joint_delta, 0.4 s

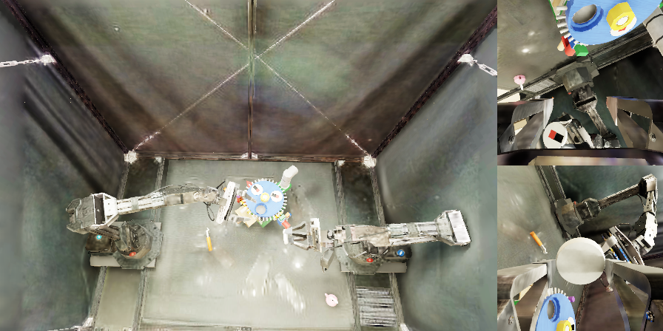R joints 0 -45 62 -16 -5 -53, -8 -140 271, -4 97 -23, 35 23 91, 49. L joints 19 -7 25 -47 25 -100, 91 -7 250, -5 -83 -56, 90 -28 34, 57. Camera -223 0 1250, 44 0 -90, 2 -100 1

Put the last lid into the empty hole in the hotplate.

R416749511450052234457 L224429638227045576501
